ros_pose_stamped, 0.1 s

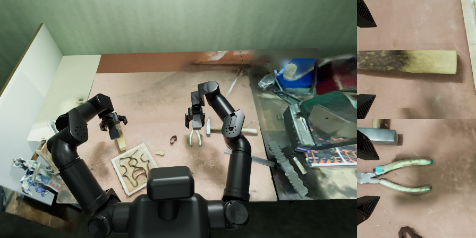R 541 -130 65, 0 0 -100, 1 100 0, 61. L 547 344 69, 25 9 -96, -36 93 -1, 103. Camera -124 -49 1155, 55 1 -83, -1 -100 -2
right_pose: {position: {x: 0.5408, y: -0.1296, z: 0.0651}, orientation: {x: 0.003, y: 1.000, z: 0.001, w: 0.001}}
right_gripper: {position: 0.0614}
left_pose: {position: {x: 0.5467, y: 0.3440, z: 0.0691}, orientation: {x: -0.183, y: 0.974, z: 0.020, w: 0.132}}
left_gripper: {position: 0.1030}

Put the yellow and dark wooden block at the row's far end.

right_pose: {position: {x: 0.5408, y: -0.1297, z: 0.0651}, orientation: {x: 0.003, y: 1.000, z: 0.001, w: 0.001}}
right_gripper: {position: 0.0617}
left_pose: {position: {x: 0.5455, y: 0.3418, z: 0.0668}, orientation: {x: -0.180, y: 0.975, z: 0.024, w: 0.130}}
